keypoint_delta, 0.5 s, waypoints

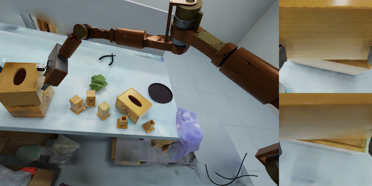R -289 490 410, -52 84 -16, -30 -1 95, 70. L -434 488 362, 71 66 24, 31 1 -95, 70. Base. Head -27 53. Camera 642, 19 74 65, 97 -25 0

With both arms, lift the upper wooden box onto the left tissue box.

R500510500499499504502499495 L501509500501499501501500500 B500500501
